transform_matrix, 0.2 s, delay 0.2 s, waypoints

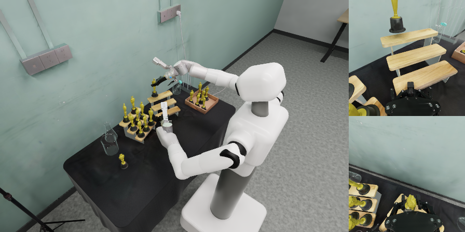R 752 -115 264, 73 26 -63, 34 -94 0, 29. L 627 -50 71, 71 -60 -37, -64 -77 0, 0. Camera -118 752 1115, 45 -57 -69, -78 -62 0
right matrix: 0.592 0.336 0.733 0.752 0.210 -0.942 0.263 -0.115 0.778 -0.002 -0.628 0.264; gripper: 0.029
left matrix: 0.280 -0.642 0.714 0.627 -0.240 -0.767 -0.595 -0.050 0.929 -0.005 -0.369 0.071; gripper: 0.000

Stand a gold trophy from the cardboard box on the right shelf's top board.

right matrix: 0.591 0.336 0.733 0.752 0.211 -0.942 0.261 -0.114 0.779 0.000 -0.628 0.259; gripper: 0.000
left matrix: 0.289 -0.640 0.712 0.625 -0.237 -0.769 -0.594 -0.050 0.928 0.003 -0.374 0.068
